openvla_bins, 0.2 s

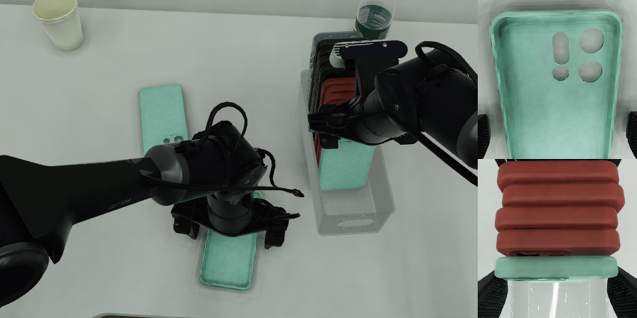R 155 -38 666, -3 13 99, 100 -5 4, 73. L -10 108 719, 1 49 87, 99 11 -8, 99. Camera 691, 0 -50 -86

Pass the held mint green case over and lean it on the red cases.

128 127 127 129 128 128 160 128 128 128 128 128 128 255
